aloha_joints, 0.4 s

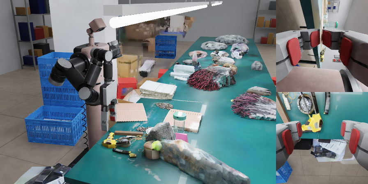R joints -34 74 -115 116 72 -148 -113, 333 -420 165, -2 1 -100, 2 -100 -1, 106. L joints -19 -104 88 -76 -138 80 88, 121 138 40, 88 -47 -9, 8 -5 100, 8. Camera 952 -1615 859, -32 88 -34, 94 34 0
[-0.327, -1.813, 1.544, -1.323, -2.412, 1.398, 1.539, 0.08, -0.596, 1.284, -2.015, 2.019, 1.251, -2.579, -1.967, 1.00]

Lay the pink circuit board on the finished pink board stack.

[-0.355, -1.804, 1.542, -1.279, -2.422, 1.478, 1.546, 0.07, -0.595, 1.289, -2.020, 2.017, 1.247, -2.576, -1.965, 1.00]
